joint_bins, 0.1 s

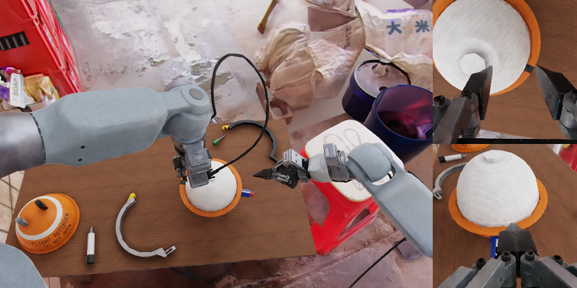R joints -40 30 -2 102 37 -16 -57, 435 -109 603, 17 85 -49, 98 -19 0, 0. L joints 115 68 -78 -101 -24 -16 62, 423 66 648, -1 1 -100, -24 97 1, 43. Camera 103 31 1381, 50 -4 -87, -8 -100 0

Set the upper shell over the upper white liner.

128 128 128 128 128 128 128 0 124 121 132 117 139 127 125 112
